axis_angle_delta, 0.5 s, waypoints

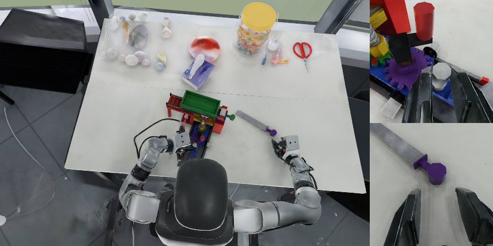R 325 -330 31, 82 23 -52, 28 -96 3, 35. L 259 10 59, 24 -84 -49, -96 -27 -1, 16. Camera -41 37 993, 39 2 -92, 9 -100 2

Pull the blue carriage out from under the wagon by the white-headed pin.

right position: 0.0 0.0 0.0; rotation: 0.49 0.84 -0.23 0.5
left position: -1.5 0.3 0.0; rotation: -0.39 0.76 0.52 0.7; gripper: 0.2
